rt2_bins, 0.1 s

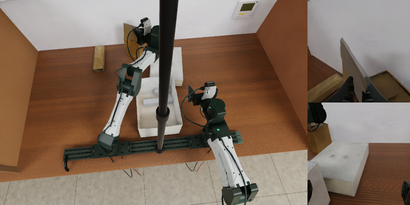R 240 -217 188, 99 12 -8, 11 -99 -5, 93. L 631 79 228, 72 69 0, 68 -71 -16, 13. Camera -190 34 890, 46 -3 -89, -9 -100 -2

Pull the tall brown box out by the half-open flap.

0 128 128 128 128 128 128 0 128 128 128 128 129 128 239
